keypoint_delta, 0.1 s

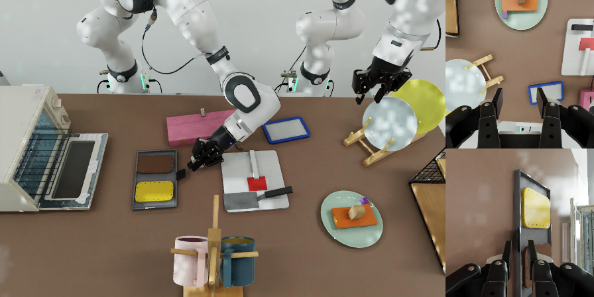R -75 844 549, -73 52 -44, -56 -83 -4, 20. L 403 575 594, 0 100 0, -100 0 -10, 50. Camera 894, 2 81 59, 100 -3 0

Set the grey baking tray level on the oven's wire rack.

R498500502502504502497497501 L500500500496500500504500500
